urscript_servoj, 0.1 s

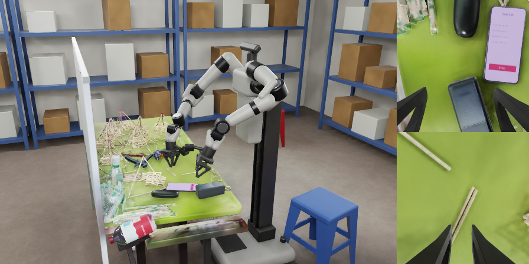R joints -45 6 -66 -72 -33 21 -71, 469 67 48, -1 8 -100, 84 54 4, 21. L joints -46 77 -62 -104 71 34 1, 426 349 130, 43 -9 -90, -33 -94 -6, 72. Camera 918 1697 849, -32 -88 -34, -94 34 0
servoj([-0.7845, 0.1096, -1.1508, -1.2576, -0.5684, 0.3651, -1.2359]) # right
rq_move(195) # right
servoj([-0.8069, 1.3496, -1.0872, -1.8087, 1.2355, 0.5854, 0.0113]) # left
rq_move(52) # left

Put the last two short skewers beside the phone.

servoj([-0.7559, 0.0354, -1.1399, -1.2009, -0.5687, 0.6324, -1.2388]) # right
rq_move(192) # right
rq_move(48) # left
